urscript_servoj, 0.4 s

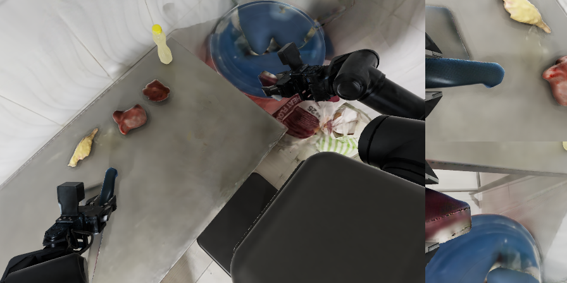R joints 44 -39 -31 -132 -66 56 -23, 303 -419 43, 60 -7 -80, -10 -100 1, 69. L joints -21 57 -30 -117 33 66 -30, 435 253 60, 31 -38 -87, -78 -63 0, 41. Camera 192 28 763, 17 -19 -97, -75 -67 0
servoj([0.7614, -0.6762, -0.5479, -2.3060, -1.1483, 0.9838, -0.3963]) # right
rq_move(90) # right
servoj([-0.3580, 0.9951, -0.5232, -2.0443, 0.5722, 1.1549, -0.5305]) # left
rq_move(158) # left

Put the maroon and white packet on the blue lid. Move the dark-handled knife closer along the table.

servoj([0.6769, -0.6348, -0.5609, -2.1621, -1.1314, 0.9663, -0.4061]) # right
rq_move(119) # right
servoj([-0.4966, 0.9316, -0.7225, -2.0824, 0.4611, 1.1339, -0.6334]) # left
rq_move(207) # left
